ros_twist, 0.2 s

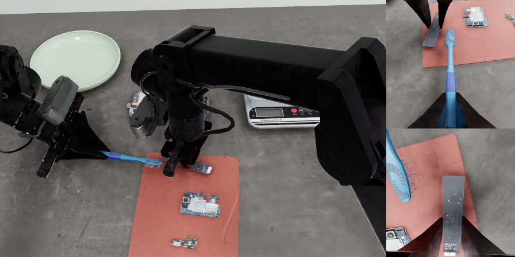R 332 -2 21, -2 -2 -100, 90 -43 -1, 19. L 344 153 41, -19 -79 -58, -97 26 -3, 10. Camera -75 21 612, 63 -5 -78, -7 -100 0

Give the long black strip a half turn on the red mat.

right_twist: {linear: {x: -0.001, y: -0.001, z: 0.001}, angular: {x: -0.04, y: -0.03, z: -2.06}}
right_gripper: {position: 0.015}
left_twist: {linear: {x: -0.007, y: 0.002, z: 0.013}, angular: {x: 0.14, y: 0.00, z: 0.09}}
left_gripper: {position: 0.000}
